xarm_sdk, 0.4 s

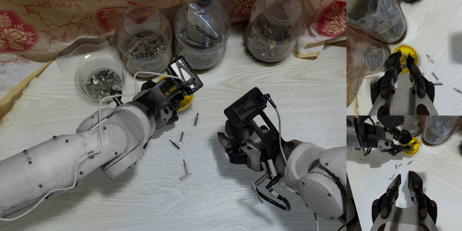R 451 -46 93, 29 74 -61, 80 -53 -26, 18. L 526 73 33, 69 -27 -67, -57 -78 -28, 13. Camera 188 -17 1036, 28 8 -96, 26 -97 0
right.set_servo_cartesian([451.3, -45.7, 93.4, -156.5, -48.7, 38.3])
right.set_gripper_position(126)
left.set_servo_cartesian([526.5, 72.9, 33.0, -157.7, -43.5, -52.0])
left.set_gripper_position(95)

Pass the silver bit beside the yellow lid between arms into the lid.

right.set_servo_cartesian([453.4, -32.4, 95.0, -160.1, -40.3, 29.0])
right.set_gripper_position(123)
left.set_servo_cartesian([521.8, 74.8, 52.9, -160.8, -45.4, -56.5])
left.set_gripper_position(105)
